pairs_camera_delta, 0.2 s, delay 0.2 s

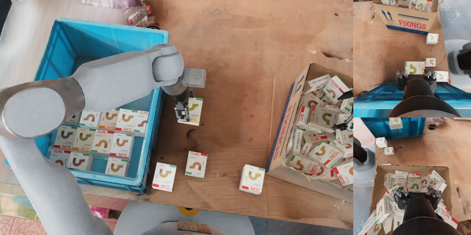R 509 -12 1019, -32 22 92, 33 -89 32, 102. L 45 -25 1042, 25 36 90, -17 93 -33, 80. Camera 1177, 0 -34 -94

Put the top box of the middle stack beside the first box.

R: position x=+0 y=+0 z=+0 grip=-1 | L: position x=+23 y=+27 z=+57 rotation rx=-0.4 ry=+0.1 rz=+0.4 grip=-40
